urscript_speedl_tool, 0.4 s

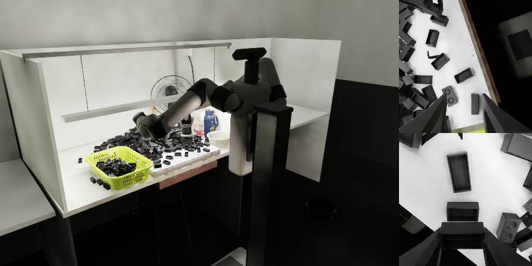R -77 699 1663, 0 100 1, -1 -1 100, 41. L -207 601 1505, 45 82 36, 39 19 -90, 37. Camera 753, 0 34 94, 100 0 0

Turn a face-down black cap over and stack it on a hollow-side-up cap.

speedl(in_tool([-0.005, -0.002, 0.023, 0.00, 0.00, 0.00]), a=5) # right
rq_move(154) # right
speedl(in_tool([0.000, 0.000, 0.000, 0.00, 0.00, 0.00]), a=5) # left
rq_move(148) # left
